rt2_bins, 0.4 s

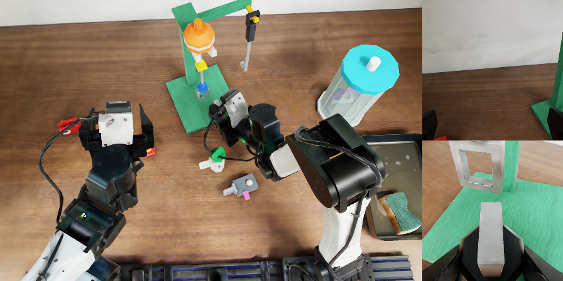R 405 -22 55, 70 60 -40, 64 -77 -2, 44. L 309 183 273, 97 13 -19, 10 -98 -16, 87. Camera -1 5 890, 36 0 -93, -4 -100 -1

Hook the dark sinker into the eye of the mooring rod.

0 128 135 127 127 128 128 255 128 128 128 128 128 128 18
